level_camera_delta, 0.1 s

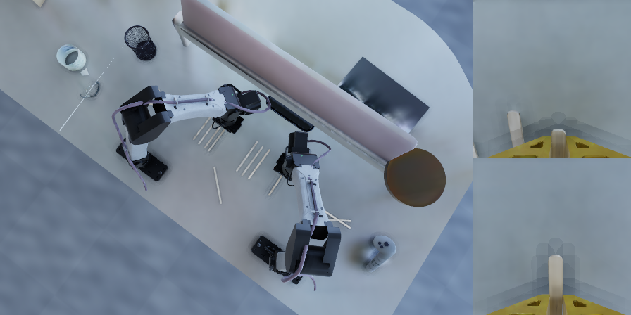R 176 941 62, -1 100 -2, 82 0 -57, 5. L -37 946 236, -5 100 -2, 81 3 -59, 5. Camera 964, -1 99 12, 100 1 0

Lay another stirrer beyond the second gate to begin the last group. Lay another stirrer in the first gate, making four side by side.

R500504501500503500495 L508497504502499497495
